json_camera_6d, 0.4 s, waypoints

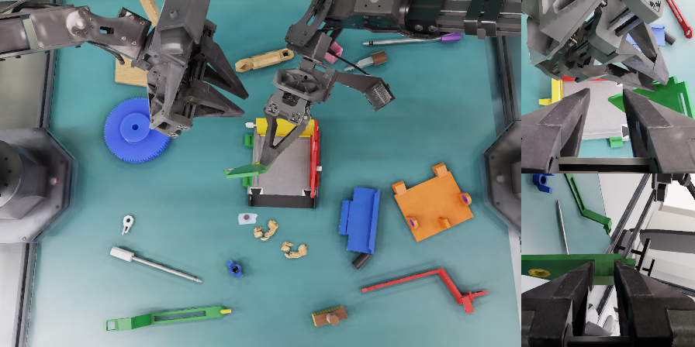R 11 -23 624, -37 90 24, -16 19 -97, 14. L -30 -94 589, 80 34 49, -15 91 -39, 22. Camera 792, -5 -22 -97
{"right": {"position": [0.011, -0.023, 0.624], "rotation": [0.916, 0.395, -0.071, -0.157, 0.190, -0.969], "gripper": 0.014}, "left": {"position": [-0.030, -0.094, 0.589], "rotation": [0.579, -0.235, -0.781, -0.154, 0.909, -0.388], "gripper": 0.022}}

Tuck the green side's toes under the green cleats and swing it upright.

{"right": {"position": [0.031, -0.054, 0.591], "rotation": [0.866, 0.477, -0.149, -0.094, -0.138, -0.986], "gripper": 0.000}, "left": {"position": [-0.032, -0.092, 0.588], "rotation": [0.574, -0.242, -0.782, -0.153, 0.907, -0.393], "gripper": 0.021}}
